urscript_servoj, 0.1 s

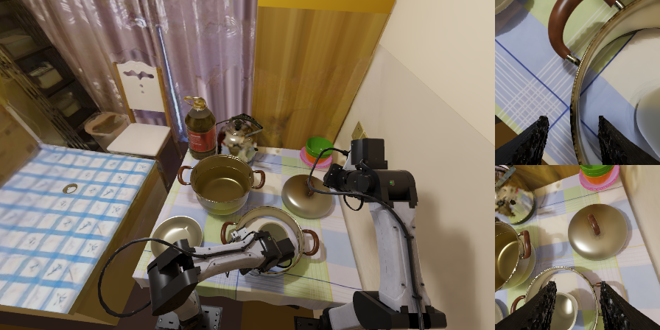R joints 6 88 120 -80 0 23, 345 -189 376, 66 7 -75, -19 -95 -26, 41. L joints -60 88 62 -70 -29 -102, 187 71 99, 37 33 -87, 64 -77 -2, 46. Camera -99 53 870, 69 4 -72, 9 -100 3
servoj([0.1058, 1.5313, 2.0913, -1.3981, 0.0023, 0.3941]) # right
rq_move(143) # right
servoj([-1.0514, 1.5409, 1.0778, -1.2285, -0.5077, -1.7847]) # left
rq_move(129) # left

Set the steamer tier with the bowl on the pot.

servoj([-0.9937, 1.5359, 0.9656, -1.0653, -0.5150, -1.7152]) # left
rq_move(127) # left
